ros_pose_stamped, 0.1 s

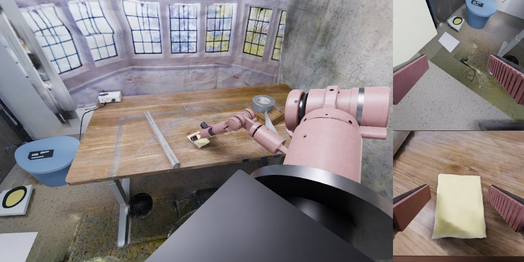R 567 -581 35, 71 -10 -70, -14 -99 0, 79. L 570 444 -11, 73 1 -69, 0 -100 -1, 81. Base. Head -45 41. Camera 40 -42 724, 53 -53 -66, -71 -71 0
right_pose: {position: {x: 0.5672, y: -0.5807, z: 0.0346}, orientation: {x: 0.920, y: -0.065, z: 0.385, w: 0.028}}
right_gripper: {position: 0.0791}
left_pose: {position: {x: 0.5697, y: 0.4444, z: -0.0106}, orientation: {x: -0.918, y: 0.001, z: -0.397, w: 0.003}}
left_gripper: {position: 0.0814}
base: {forward: 0.0000, left: 0.0000, turn_left: 0.000}
head: {pan: -0.784, tilt: 0.714}

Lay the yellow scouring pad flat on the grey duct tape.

right_pose: {position: {x: 0.5660, y: -0.5807, z: 0.0274}, orientation: {x: 0.921, y: -0.065, z: 0.384, w: 0.028}}
right_gripper: {position: 0.0810}
head: {pan: -0.782, tilt: 0.714}
